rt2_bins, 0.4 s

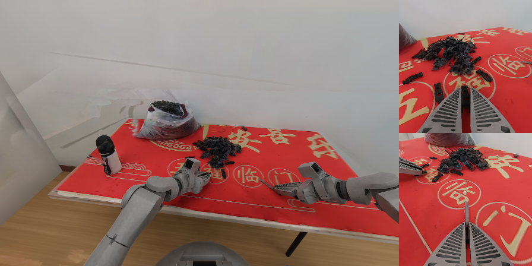R 340 -317 20, 57 42 -71, 60 -80 0, 6. L 413 -12 20, 69 -49 -54, -58 -81 0, 17. Base. Camera -118 24 605, 84 0 -55, 0 -100 1

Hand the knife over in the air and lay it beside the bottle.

0 123 125 153 124 128 130 255 133 147 161 125 128 120 255 128 128 128
